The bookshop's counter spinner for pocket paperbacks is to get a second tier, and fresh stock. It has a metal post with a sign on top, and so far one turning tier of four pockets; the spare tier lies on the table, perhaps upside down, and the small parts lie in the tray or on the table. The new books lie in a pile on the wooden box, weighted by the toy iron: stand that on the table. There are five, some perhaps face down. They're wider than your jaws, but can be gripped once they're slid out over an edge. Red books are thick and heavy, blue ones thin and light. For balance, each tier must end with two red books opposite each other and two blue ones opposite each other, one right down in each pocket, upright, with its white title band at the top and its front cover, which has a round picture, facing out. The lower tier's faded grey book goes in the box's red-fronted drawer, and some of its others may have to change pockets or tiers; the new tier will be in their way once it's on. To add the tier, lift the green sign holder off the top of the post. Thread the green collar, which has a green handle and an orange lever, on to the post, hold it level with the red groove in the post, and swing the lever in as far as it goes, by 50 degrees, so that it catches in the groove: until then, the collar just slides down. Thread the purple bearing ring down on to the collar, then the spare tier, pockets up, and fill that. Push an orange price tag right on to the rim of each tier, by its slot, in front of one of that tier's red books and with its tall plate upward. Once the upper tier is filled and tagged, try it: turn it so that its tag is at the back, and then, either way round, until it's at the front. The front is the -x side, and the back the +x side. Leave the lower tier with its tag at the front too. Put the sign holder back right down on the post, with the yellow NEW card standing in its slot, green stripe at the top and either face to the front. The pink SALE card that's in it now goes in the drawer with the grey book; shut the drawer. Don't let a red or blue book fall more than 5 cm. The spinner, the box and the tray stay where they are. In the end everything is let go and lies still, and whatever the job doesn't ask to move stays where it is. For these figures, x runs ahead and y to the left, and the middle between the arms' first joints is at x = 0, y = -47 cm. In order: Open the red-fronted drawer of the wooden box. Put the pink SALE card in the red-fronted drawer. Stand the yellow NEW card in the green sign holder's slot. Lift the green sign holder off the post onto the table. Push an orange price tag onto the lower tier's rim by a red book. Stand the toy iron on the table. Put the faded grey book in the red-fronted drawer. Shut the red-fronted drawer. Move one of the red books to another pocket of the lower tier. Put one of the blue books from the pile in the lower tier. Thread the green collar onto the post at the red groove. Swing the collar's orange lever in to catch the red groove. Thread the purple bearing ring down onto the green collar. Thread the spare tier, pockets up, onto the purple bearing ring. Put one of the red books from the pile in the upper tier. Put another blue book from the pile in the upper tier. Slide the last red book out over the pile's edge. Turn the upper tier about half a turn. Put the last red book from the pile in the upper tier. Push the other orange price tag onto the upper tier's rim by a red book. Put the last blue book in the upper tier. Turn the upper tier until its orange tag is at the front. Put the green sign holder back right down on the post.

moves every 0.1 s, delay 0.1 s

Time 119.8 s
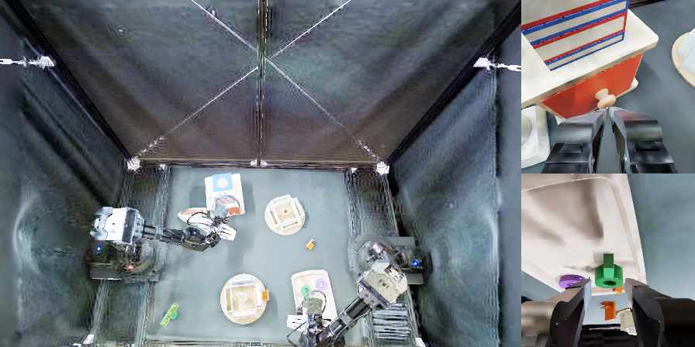C563 R550804264509577563401499515030 L471800347525571566407499537000

L510478457498511501500
L510478458497513501500
L509484470498509500500
L508486470498509500538
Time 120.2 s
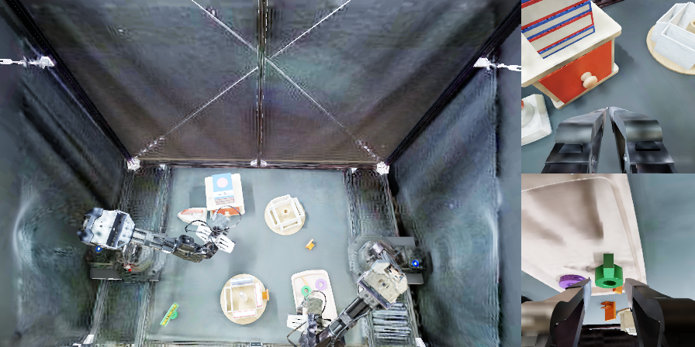C563 R550804264509577563401499515030 L472793335531573561412496548000

L508484466498511500538
L509481458497513500527
L509485466497510500508
L508486467497510500500
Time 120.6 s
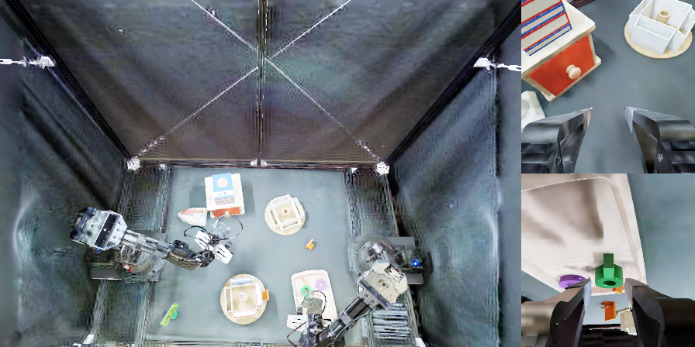C563 R550804264509577563401499515030 L473788324537574556419496559037

L508485464497511501500
L508482457497513501500
L508486465498510500500
L508486466498510500500
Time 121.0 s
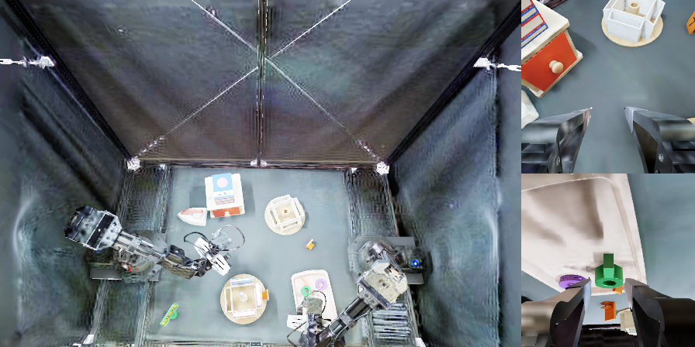C563 R550804264509577563401499515030 L474785315541577550427495568037

L508486462497511501500
L508484455497513501500
L507487464497510500500
L507487464497511500500
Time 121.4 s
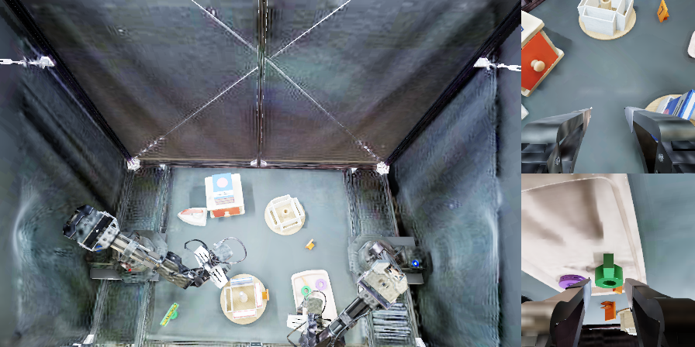C563 R550804264509577563401499515030 L476780302545579542438494578037

L508486461497512501500
L509484455496513501500
L507488463497510500500
L507491464497510501500
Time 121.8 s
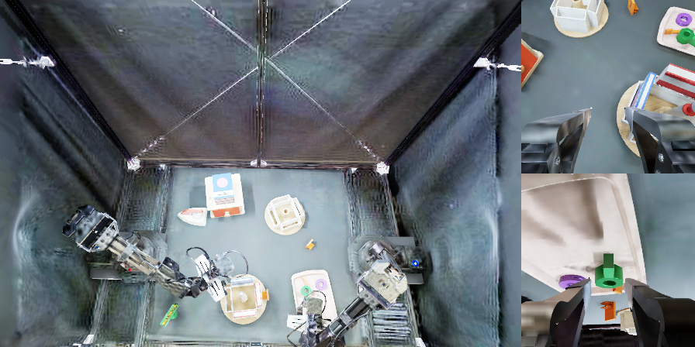C563 R550804264509577563401499515030 L477776291548581534449495586037

L509492459497512502500
L510491453497514502500
L508493462498510501500
L509495462497510501500
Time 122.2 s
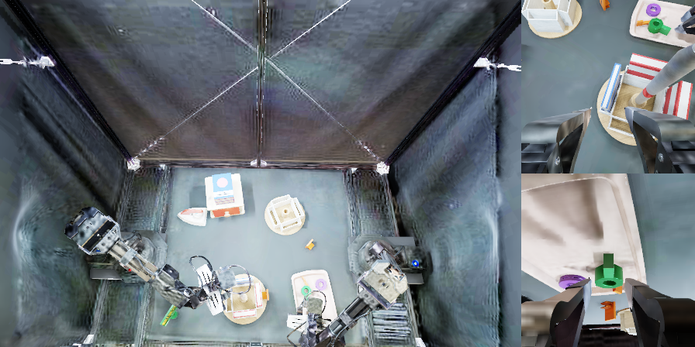C563 R550804264509577563401499515030 L479774280550583525461495592037

L511497458497512501500
L512497455497513501500
L510497462497511501500
L511503470497509501500
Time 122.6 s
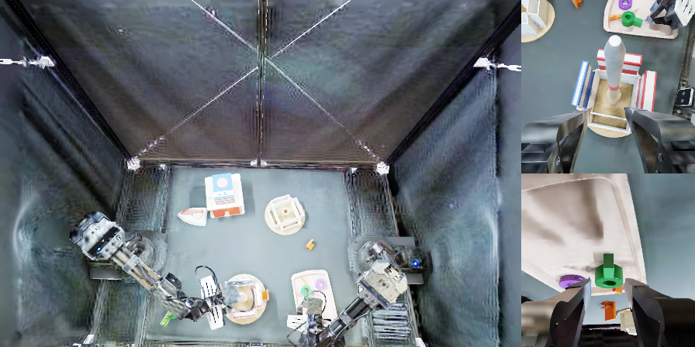C563 R550804264509577563401499515030 L481773269550585518473496596037

L513507475497508500500
L513509479497507500500
L512507482497506500500
L512505485497505500500
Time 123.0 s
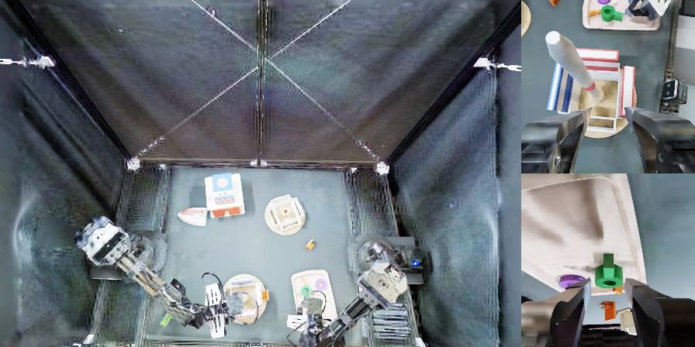C563 R550804264509577563401499515030 L484776262550586512482497598037

L511503487497504499500
L510503489498504499500
L510502489498504499500
L510502488498503499500
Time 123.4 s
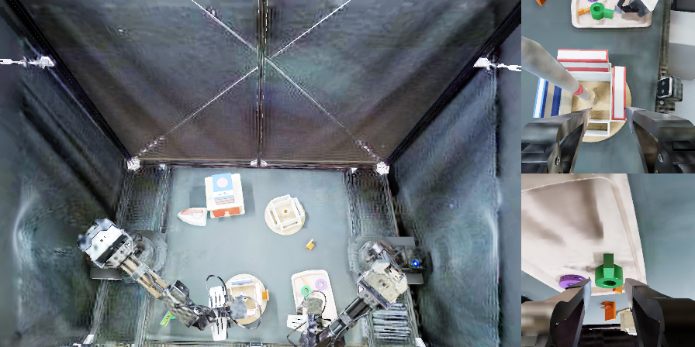C563 R550804264509577563401499515030 L485779260549587509487497599037

L510501489498503499500
L508499491498502499500
L506498493
L506497494
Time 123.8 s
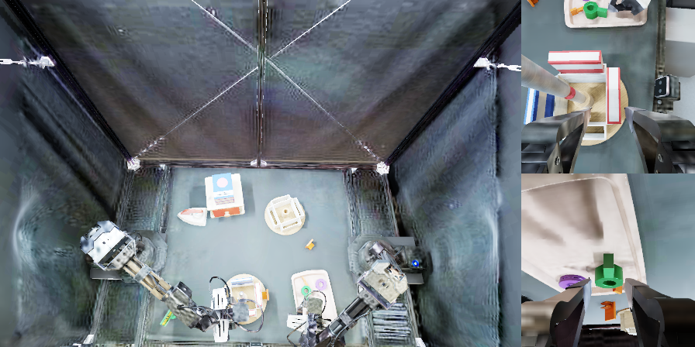C563 R550804264509577563401499515030 L487780259549587507490497599037

L506497493
L505497493
L505497493
L503497495
L502498497
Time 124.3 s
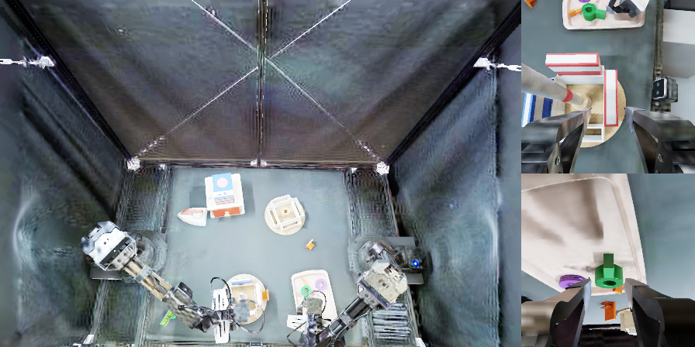C563 R550804264509577563401499515030 L488780258550587506490498599037

L501499498
hold
hold
hold
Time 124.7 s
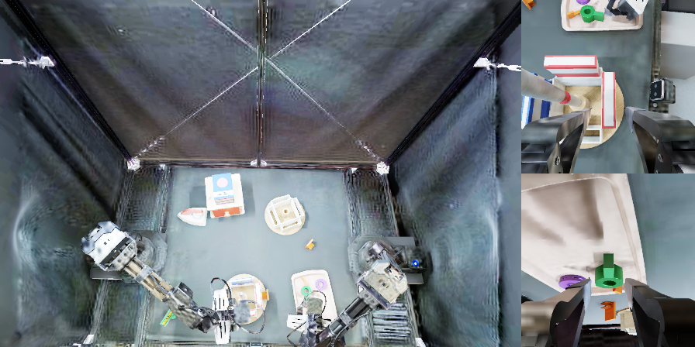C563 R550804264509577563401499515030 L488779257550586506490499599037

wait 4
L504506501
L507512501
L507512501
L507510502
L506509502
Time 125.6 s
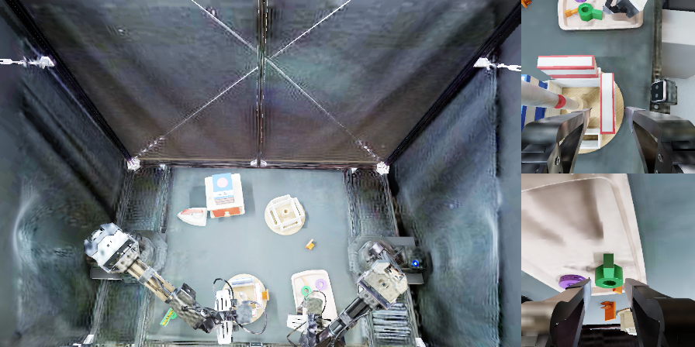C563 R550804264509577563401499515030 L490783257550587506491499600037

L506508502
L505508502501500500500
L504506502
L504506502
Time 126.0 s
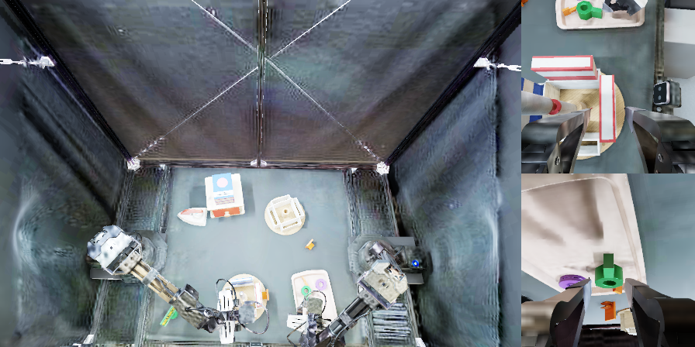C563 R550804264509577563401499515030 L491785257550587506491498600037

L505506502
L505505501
L504503502
L502500501
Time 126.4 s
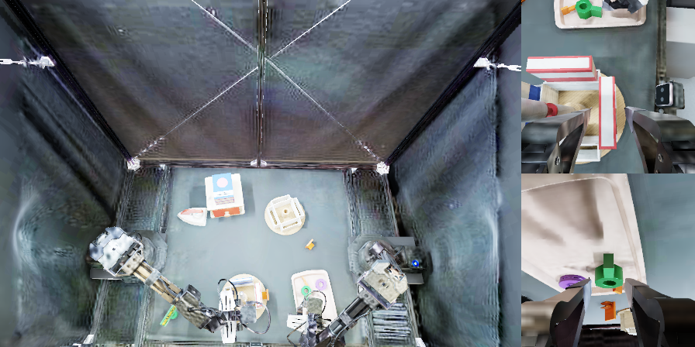C563 R550804264509577563401499515030 L492787257550587506491498600037

hold
L502499501
L501500501500500500462
L501500501500500500462
